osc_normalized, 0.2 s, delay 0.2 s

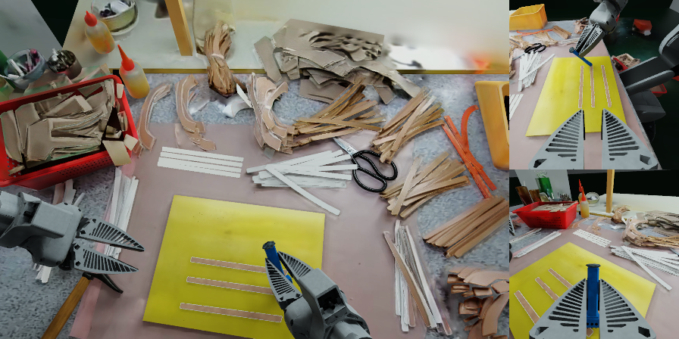R 492 -11 98, 67 47 -58, 53 -84 -7, 19. L 480 251 137, -9 -70 -71, -99 13 0, 31. Camera 316 -8 834, 45 6 -89, 5 -100 -4

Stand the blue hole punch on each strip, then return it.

[0.007, -0.120, -0.037, -0.116, 0.196, -0.026, 0.78, 0.000, 0.000, 0.000, 0.000, 0.000, 0.000, 0.47]
